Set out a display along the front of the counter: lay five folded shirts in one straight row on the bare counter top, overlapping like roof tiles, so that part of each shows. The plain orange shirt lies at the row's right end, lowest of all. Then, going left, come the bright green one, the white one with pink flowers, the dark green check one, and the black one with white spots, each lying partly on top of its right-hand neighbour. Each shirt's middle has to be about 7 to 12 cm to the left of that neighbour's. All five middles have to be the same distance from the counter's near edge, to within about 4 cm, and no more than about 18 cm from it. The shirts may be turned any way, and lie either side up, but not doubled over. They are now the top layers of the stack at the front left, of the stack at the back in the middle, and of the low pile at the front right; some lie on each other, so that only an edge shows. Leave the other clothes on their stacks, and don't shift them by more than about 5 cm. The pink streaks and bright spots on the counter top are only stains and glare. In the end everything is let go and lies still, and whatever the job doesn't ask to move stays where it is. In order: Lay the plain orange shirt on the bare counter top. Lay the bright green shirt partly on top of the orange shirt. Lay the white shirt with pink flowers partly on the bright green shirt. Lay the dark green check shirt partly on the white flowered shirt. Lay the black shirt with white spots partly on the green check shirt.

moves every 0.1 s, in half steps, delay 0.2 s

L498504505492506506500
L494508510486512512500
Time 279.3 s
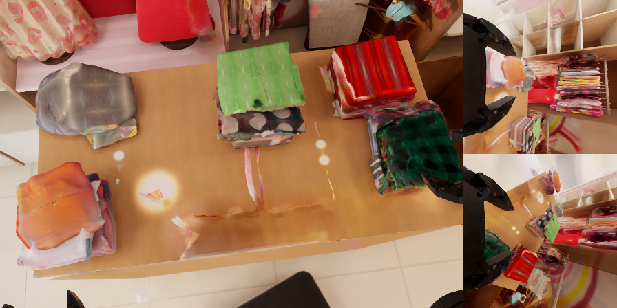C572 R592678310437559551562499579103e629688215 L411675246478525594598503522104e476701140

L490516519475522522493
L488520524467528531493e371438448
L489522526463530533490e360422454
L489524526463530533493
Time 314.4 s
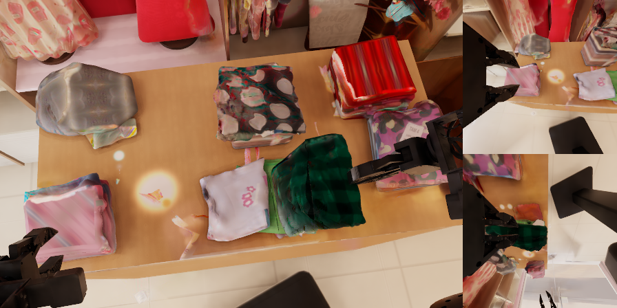C572 R557694300439579493421439491020e637597259 L408688265493588547512547413047e408631148

R364502474
R366504473
R365514476e435522582
R367524475e400490585
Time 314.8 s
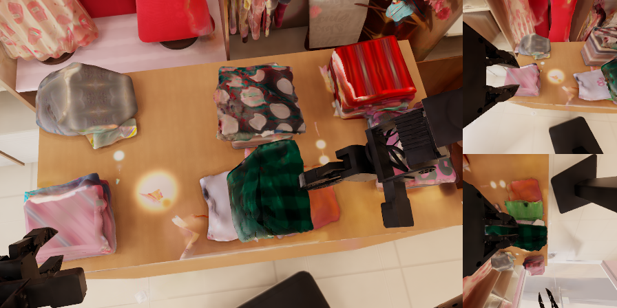C572 R530695296439579493421439491019e632604270 L408688265493588547512547413047e408631148

R371538473
R373546474499498498490
R381558484499502498490
R387566487
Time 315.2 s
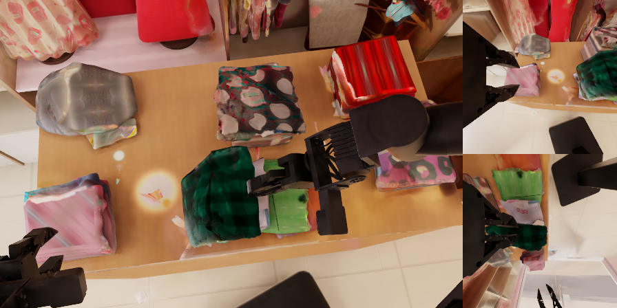C572 R503699294438578493422438491019e614603286 L408688265493588547512547413047e408631148

R442588497499500498490e416552542
R491606505500500496490e460566530
R528608506
R538592503
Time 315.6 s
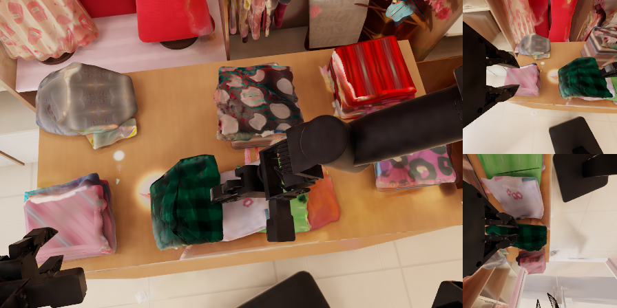C572 R487714293439579494421439492019e592607295 L408688265493588547512547413047e408631148

R544580502500500491490
R541572505501502484490
R521538505501500488515
R508512503500500496515
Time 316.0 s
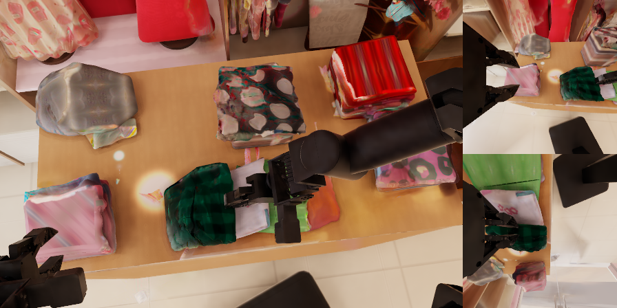C572 R494731294443582494419442492019e591616298 L408688265493588547512547413047e408631148

R499500503502500499513
R499500503502500499505
hold
hold
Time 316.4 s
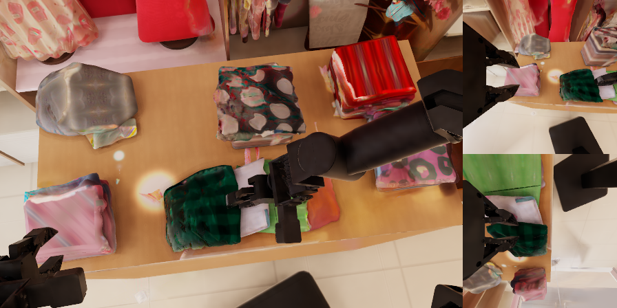C572 R496735294446584494417445492032e589617299 L408688265493588547512547413047e408631148

hold
hold
hold
hold
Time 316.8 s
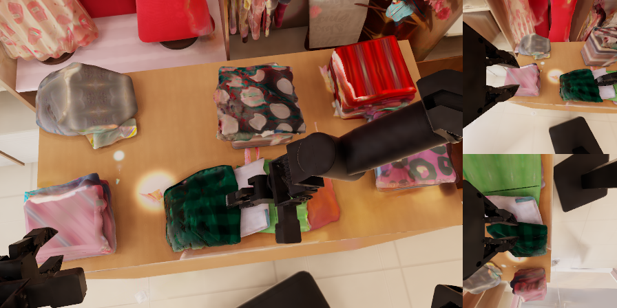C572 R496735294446584494416446492032e589616298 L408688265493588547512547413047e408629149

hold
R505484502500500500508 L519498519501508502500
R512468501500500500508 L538498537502516504500
R536448504500502500514 L563498559500526509500
R558434508499506498510 L584498578501532511500
R583428515500510496507 L594502584500536513507
R597430517502512495500 L595506586500536513507
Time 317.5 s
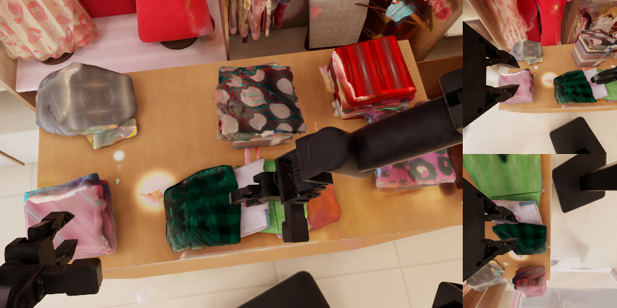C572 R501727294447584494416446492043e597612296 L417686275497586551500551414047e408616158

R604434517502512495500e639502429 L598504586501536511508
R603434516500512496500e646530416 L599502588503538510505
R602440518499516498500 L599504588503536510506
R588450521502516499500 L596504587503534510500
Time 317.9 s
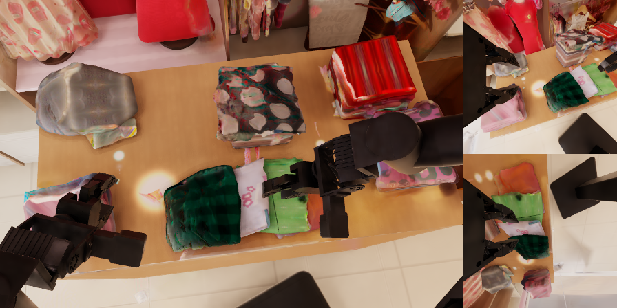C572 R521715297452588498412452498047e620609284 L436684293503585553474552418054e411601180

R552462513502512504500 L561504551501522506500
R567460515504514503500e517414439 L560502554501522506500
R602460518501520497500e498364424 L580498575502530508500
R629464527502522490500 L600496592505536509506e549514601
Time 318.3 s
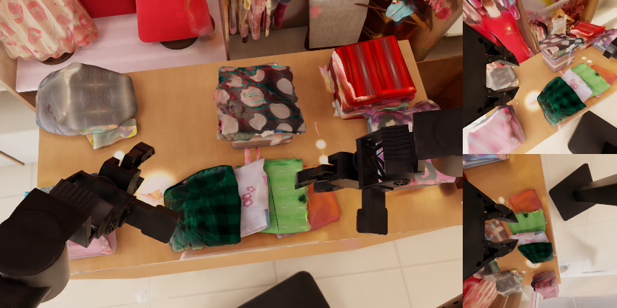C572 R538707299453588502412453507047e638614268 L451684307509584553456551427058e417598198

R628466525501522493500 L600500592505534509506e553522601
R576480516500514496500 L601504589503534510508
R529494507501506497500 L601502589503536510505
L595516586505534509506
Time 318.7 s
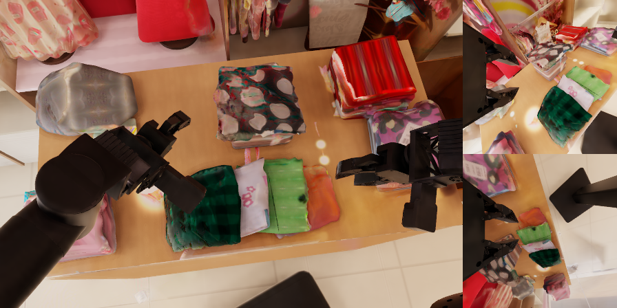C572 R560699303456590508412456518047e637593254 L469682325516583553436550441063e427600216

L589534582504532507500
R498502496 L562564553500518504500e552576565
R498502496 L537582532e523576540
R499502498 L523562508
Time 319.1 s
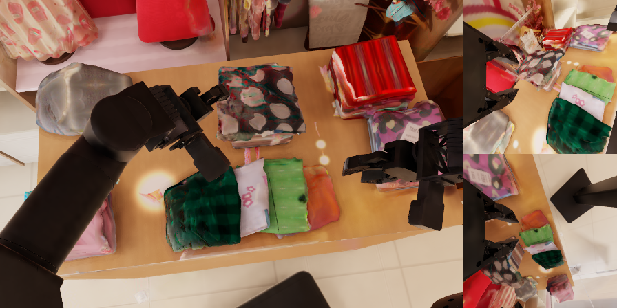C572 R561699304457590509412456519047e637592252 L485685341522583551421546459069e441607233

L513526500
L505500502
L504500500
L504500500
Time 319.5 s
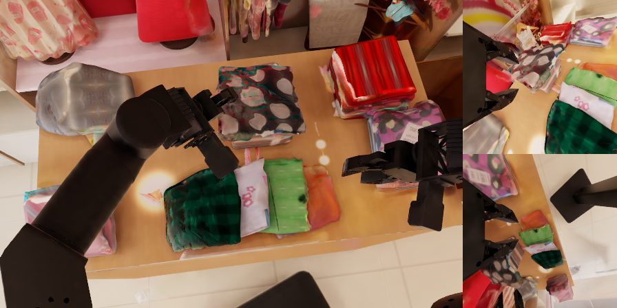C572 R561699304457590509412456519047e637592253 L489695344523583550421546459069e444616238

L504500500
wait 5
L509524518501500497500
L518548534
L517554527
L514544518e523550517
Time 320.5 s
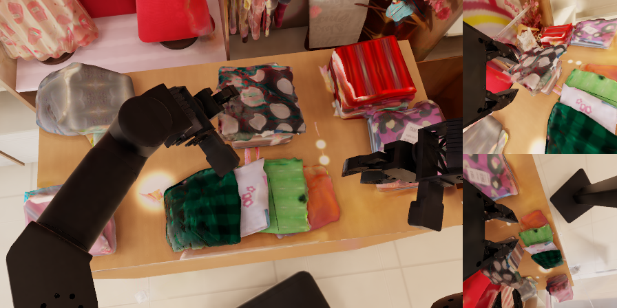C572 R561699304457590509412456519047e637592253 L490696346524582551422548460069e446618239

L507528512500500500492e509542509
L508520507498500496492
L504510503499500498460
L501500502500500500460
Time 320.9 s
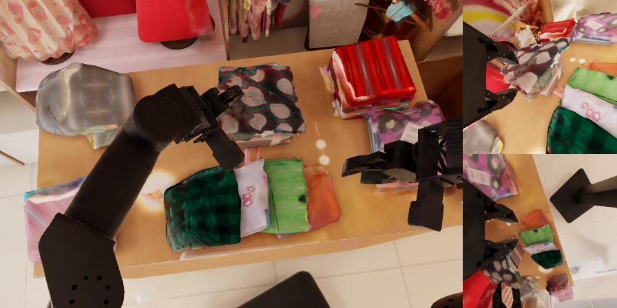C572 R561699304457590509412456519047e637592253 L492704350524583551422548460066e450626242

L499502498499500503460
L493506495497500504462e492516497
L490508494497500504472e489520497
L496512493497498499478
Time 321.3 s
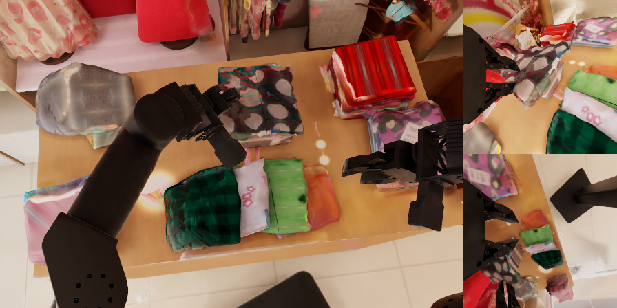C572 R561699304457590509412456519047e637592253 L493702351525582552422549461025e451627243

L503502489496500500488
L503488489496502500490
L503456492498502501491
L499424498500500500491
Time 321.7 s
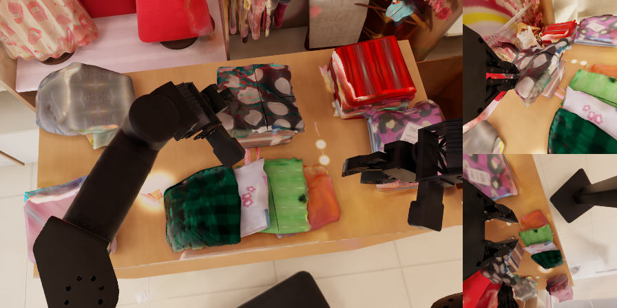C572 R561699304457590509412456519047e637592253 L492701351524582552422548460010e450628242

L498392505
L497382506
L497422506e501478497
L498468505e500498500
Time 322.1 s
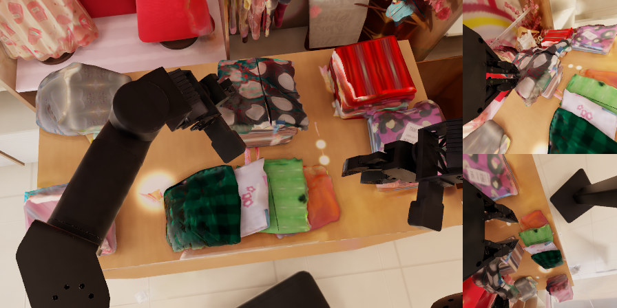C572 R561699304457590509412456519047e637592253 L493687350525583550422547459010e449623242

hold
hold
hold
hold
